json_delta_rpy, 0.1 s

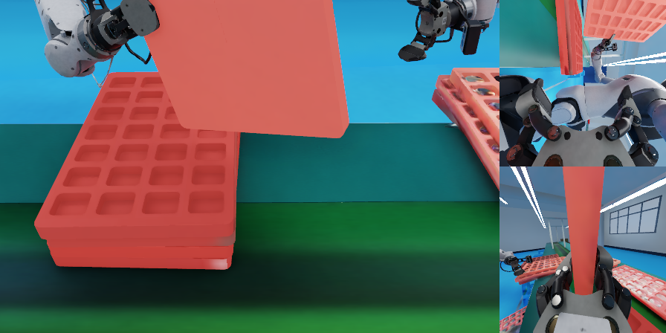R 428 -134 380, 42 76 50, 89 -45 -6, 31. L 153 361 223, 51 -85 -11, 0 -13 99, 119. Camera 1075 10 602, -76 0 -64, 0 100 0

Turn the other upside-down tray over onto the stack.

{"right": {"position": {"x": -2.5, "y": -3.7, "z": -0.2}, "rotation": {"roll": 0.2, "pitch": 4.0, "yaw": 0.5}, "grip": 0.00}, "left": {"grip": 1.00}}
